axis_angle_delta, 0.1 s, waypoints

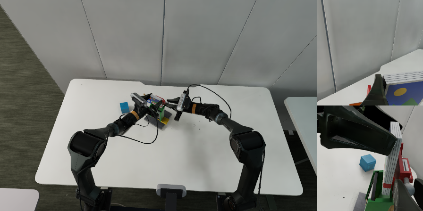R 446 -3 226, 35 89 -29, 93 -30 19, 15. L 444 69 258, 76 -64 -7, -64 -77 5, 61. Camera -80 48 1042, 53 0 -85, 4 -100 3

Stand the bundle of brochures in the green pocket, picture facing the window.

right position: 0.0 0.0 -0.1; rotation: -0.72 -0.69 0.08 0.8; gripper: 1.5
left position: 0.0 -0.1 -1.3; rotation: 0.12 0.43 0.90 0.7; gripper: 2.1
